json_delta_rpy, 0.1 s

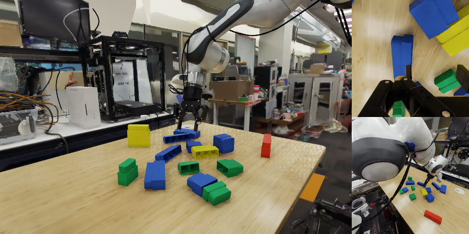R 684 24 106, -15 32 -94, -91 -41 0, 66. Camera 106 499 316, 79 -58 -21, -59 -81 -1

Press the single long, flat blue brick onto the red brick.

{"arm": {"position": {"x": 3.5, "y": 4.5, "z": -2.1}, "rotation": {"roll": -0.1, "pitch": 0.0, "yaw": 0.1}}}
